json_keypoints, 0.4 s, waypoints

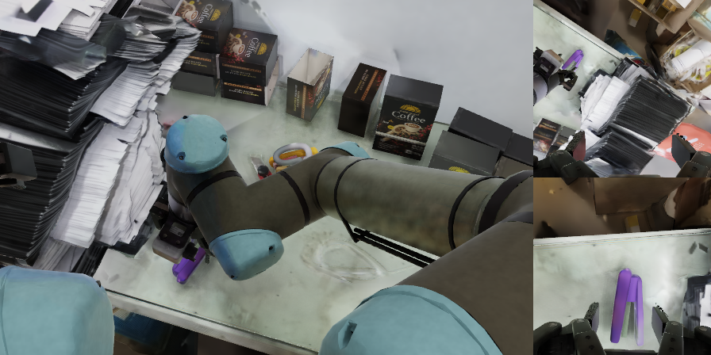R 461 59 83, 15 10 -98, 63 76 17, 57. L 373 262 441, 51 -3 -86, 1 100 -3, 88. Camera -22 74 893, 58 -17 -80, -28 -96 0
{"right": {"points": [442.4, 47.1, 200.6, 436.6, 29.5, 75.9, 485.1, 88.4, 89.4]}, "left": {"points": [312.0, 266.0, 543.6, 373.8, 316.1, 438.9, 373.1, 208.6, 442.3]}}

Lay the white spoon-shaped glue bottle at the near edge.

{"right": {"points": [479.6, -29.2, 206.7, 466.9, -40.5, 81.8, 536.7, -10.8, 95.8]}}
